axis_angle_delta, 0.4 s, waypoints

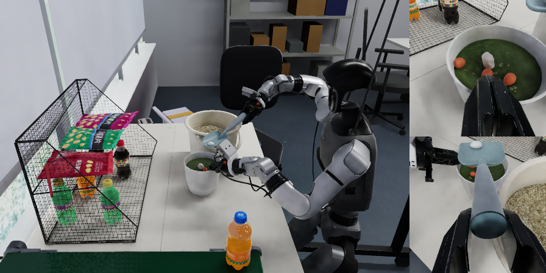R 310 -164 220, 58 63 -52, 73 -68 0, 24. L 401 6 126, 81 -45 -37, -48 -88 2, 0. Camera 307 948 746, 11 -88 -47, -99 -12 0

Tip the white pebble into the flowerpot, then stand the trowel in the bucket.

right position: 1.2 1.0 -2.0; rotation: -0.83 0.55 0.07 14.3; gripper: 0.0
left position: -0.4 0.3 -1.5; rotation: 0.65 0.76 0.01 2.9
